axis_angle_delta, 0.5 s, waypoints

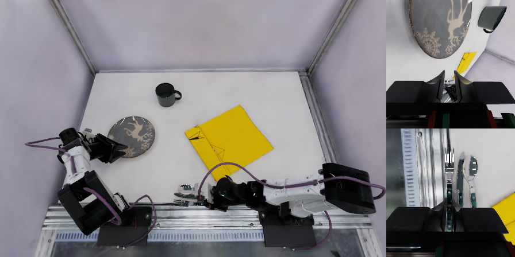R 43 -10 27, 4 74 -67, 100 -5 1, 12. L 240 326 106, 58 -39 -72, 59 -42 70, 27. Camera -169 26 956, 51 2 -86, 0 -100 -2

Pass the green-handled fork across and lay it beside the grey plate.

right position: 4.0 4.0 5.0; rotation: 0.58 -0.13 -0.80 12.4; gripper: 0.0
left position: 1.0 -4.0 2.0; rotation: 0.50 0.87 -0.05 18.2; gripper: 3.6
